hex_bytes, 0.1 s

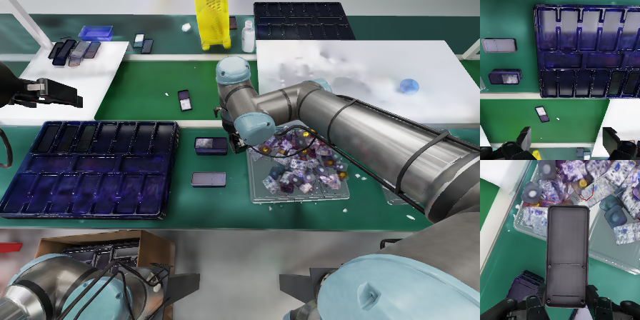R -15 623 383, 0 100 0, 39 0 -92, 52. L -366 326 299, -1 87 49, -100 0 -1, 88. Camera 762, 0 89 46, 100 0 0

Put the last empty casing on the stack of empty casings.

6BE86E8168048008D7DCB800800800800800800000
